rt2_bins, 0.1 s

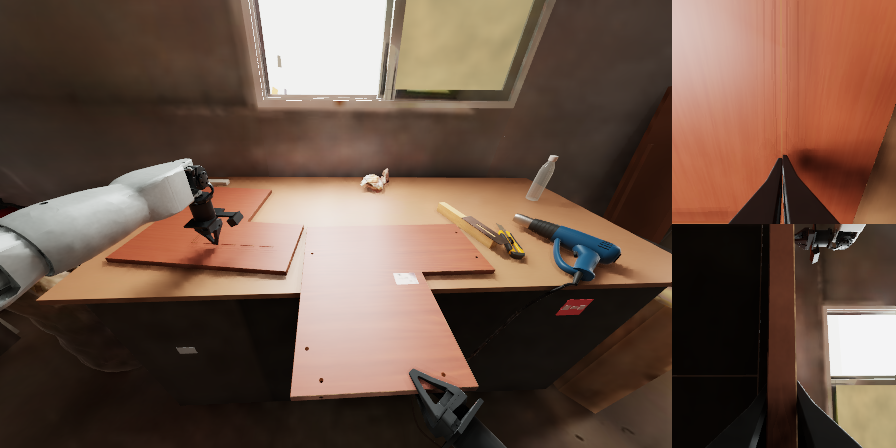R 344 -89 8, 80 60 -1, 1 1 100, 18. L 708 436 39, 1 -1 -100, -100 8 -1, 1. Base. Camera 150 62 477, 83 0 -55, 0 -100 1

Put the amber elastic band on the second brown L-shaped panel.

0 128 128 128 128 128 128 255 128 128 125 128 129 129 255 128 128 128
